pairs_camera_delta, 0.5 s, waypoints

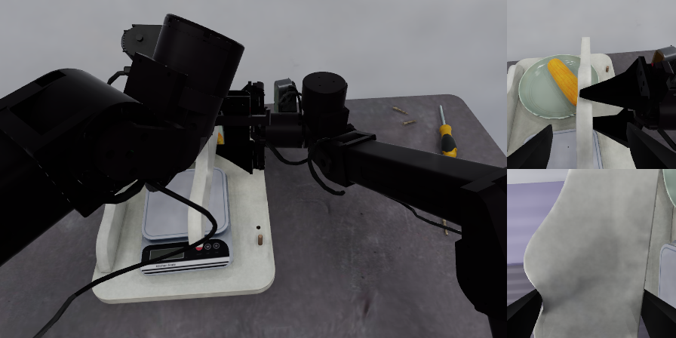R -66 -62 568, -100 -1 6, 3 71 70, 75. L -69 -72 448, 0 -27 96, 100 1 0, 55. Camera 605, 0 -66 -75

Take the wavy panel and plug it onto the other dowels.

R: position x=+0 y=-7 z=-9 rotation rx=+2.0 ry=-1.0 rz=+0.3 grip=-41 | L: position x=+0 y=-1 z=-2 rotation rx=+0.4 ry=-0.4 rz=-0.1 grip=+1
